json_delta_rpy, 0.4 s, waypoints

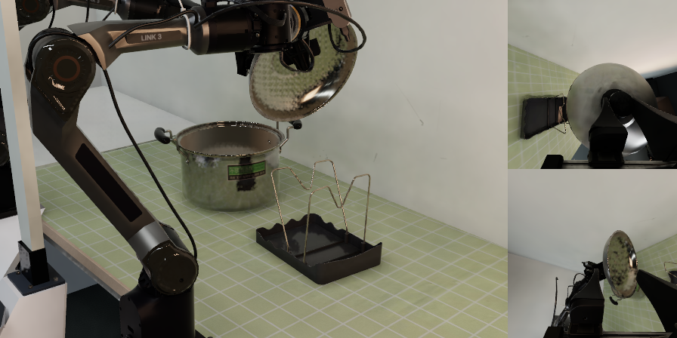R 310 -199 408, 77 63 -15, 14 -39 -91, 64. L 400 -60 332, 45 -86 -23, -15 -33 93, 36. Camera -413 -1005 584, 58 73 -36, 78 -62 0

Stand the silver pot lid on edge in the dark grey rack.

{"right": {"position": {"x": 0.5, "y": 1.8, "z": 3.0}, "rotation": {"roll": 0.2, "pitch": -0.6, "yaw": 1.1}, "grip": 0.63}, "left": {"position": {"x": -2.2, "y": -3.4, "z": -8.7}, "rotation": {"roll": 0.3, "pitch": 1.4, "yaw": -0.5}, "grip": 0.00}}
